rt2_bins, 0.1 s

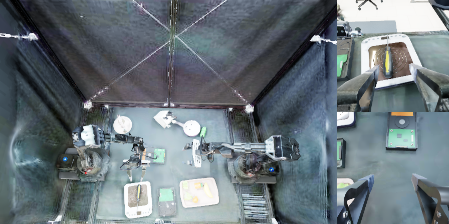R 37 -89 133, -1 58 -82, 100 -1 -1, 64. L -96 180 113, -92 3 -39, 2 100 2, 45. Camera -234 23 1242, 45 -1 -89, 1 -100 2

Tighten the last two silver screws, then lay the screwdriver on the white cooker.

0 128 128 128 128 128 128 0 129 128 129 128 128 128 77
